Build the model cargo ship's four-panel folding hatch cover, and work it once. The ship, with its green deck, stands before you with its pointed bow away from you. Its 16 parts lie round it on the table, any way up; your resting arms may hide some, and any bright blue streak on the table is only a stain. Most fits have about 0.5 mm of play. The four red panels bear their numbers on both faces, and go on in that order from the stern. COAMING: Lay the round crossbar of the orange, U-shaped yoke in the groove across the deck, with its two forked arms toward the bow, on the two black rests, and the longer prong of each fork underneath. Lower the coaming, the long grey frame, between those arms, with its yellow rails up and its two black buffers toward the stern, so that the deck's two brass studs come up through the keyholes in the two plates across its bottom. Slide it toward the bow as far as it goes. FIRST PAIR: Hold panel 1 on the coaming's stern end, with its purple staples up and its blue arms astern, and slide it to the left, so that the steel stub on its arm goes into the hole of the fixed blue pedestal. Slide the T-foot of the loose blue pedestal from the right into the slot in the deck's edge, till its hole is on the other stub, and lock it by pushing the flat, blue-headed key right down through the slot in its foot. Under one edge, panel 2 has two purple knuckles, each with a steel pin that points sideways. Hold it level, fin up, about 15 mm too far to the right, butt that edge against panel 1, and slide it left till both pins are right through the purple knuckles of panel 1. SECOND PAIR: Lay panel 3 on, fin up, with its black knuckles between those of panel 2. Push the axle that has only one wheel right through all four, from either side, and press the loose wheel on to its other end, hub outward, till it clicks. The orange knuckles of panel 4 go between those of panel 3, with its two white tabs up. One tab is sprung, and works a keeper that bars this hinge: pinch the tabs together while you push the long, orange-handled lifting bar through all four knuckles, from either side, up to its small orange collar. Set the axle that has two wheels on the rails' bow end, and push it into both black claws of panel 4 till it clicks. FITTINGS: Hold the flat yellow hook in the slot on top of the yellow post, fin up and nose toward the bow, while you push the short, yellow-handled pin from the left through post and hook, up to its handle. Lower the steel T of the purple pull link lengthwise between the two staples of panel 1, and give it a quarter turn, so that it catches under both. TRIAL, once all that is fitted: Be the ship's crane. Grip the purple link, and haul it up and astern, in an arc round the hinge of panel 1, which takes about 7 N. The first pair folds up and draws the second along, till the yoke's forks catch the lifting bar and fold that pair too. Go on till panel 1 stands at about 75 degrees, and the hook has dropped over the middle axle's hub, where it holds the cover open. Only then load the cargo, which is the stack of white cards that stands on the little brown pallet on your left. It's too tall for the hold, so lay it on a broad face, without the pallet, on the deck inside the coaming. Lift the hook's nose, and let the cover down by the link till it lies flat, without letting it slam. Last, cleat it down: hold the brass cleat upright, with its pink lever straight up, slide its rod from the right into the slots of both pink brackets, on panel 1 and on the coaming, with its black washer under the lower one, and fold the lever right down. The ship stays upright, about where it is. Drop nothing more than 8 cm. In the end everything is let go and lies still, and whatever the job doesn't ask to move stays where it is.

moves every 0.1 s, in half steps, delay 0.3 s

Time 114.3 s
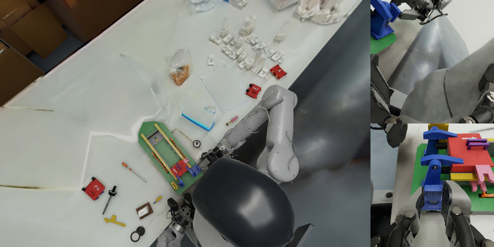C573 R516780272424528441438500579023e600695339 L519763238553502585553422468120e476719121

R499508499
R500508500
R500508500
R500510500
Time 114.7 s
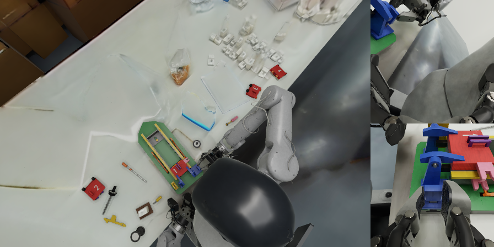C573 R516782272424528441438499579023e599696339 L519763238553502585553422468120e476719121

R500510500
R500510500
R500512500
R499508499
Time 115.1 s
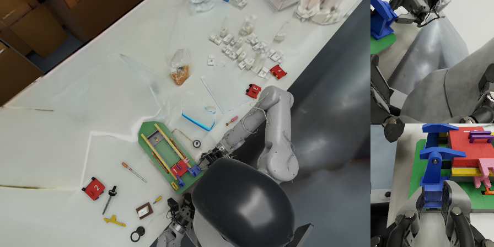C573 R516784272424528441438499579023e598697339 L519763238553502585553422468120e476719121

hold
hold
hold
R500502500500500500519
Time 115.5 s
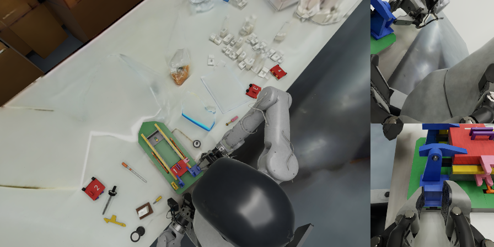C573 R516785272424528441438499579023e597698339 L519763238553502585553422468120e476719121

R501500499500500500519
R501498499500500500516
hold
R512494508
R522492517
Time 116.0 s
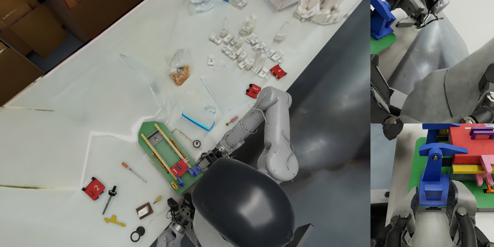C573 R516785272424528441438500579039e597698339 L519763238553502585553422468120e476719121

R532490527
R535488532
R530490527
R521490522
